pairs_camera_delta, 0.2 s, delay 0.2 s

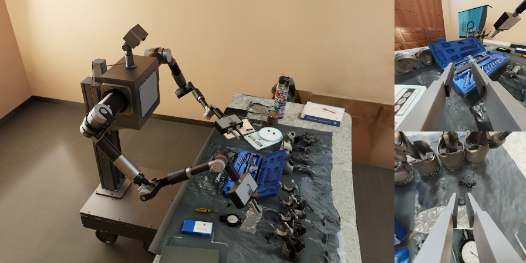R 270 357 1598, 54 82 16, -52 48 -71, 10. L 249 31 2068, 51 62 -60, -86 29 -43, 25. Base. Head 0 43. Camera 1304, 0 -83 -56

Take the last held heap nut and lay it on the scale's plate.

R: position x=-27 y=-29 z=-1 rotation rx=+0.9 ry=-4.2 rz=-2.1 grip=-4 | L: position x=+0 y=+0 z=+0 grip=-1 | base forward=+0 left=+0 turn_left=+0.0 | head pan=+0.0 tilt=-0.1
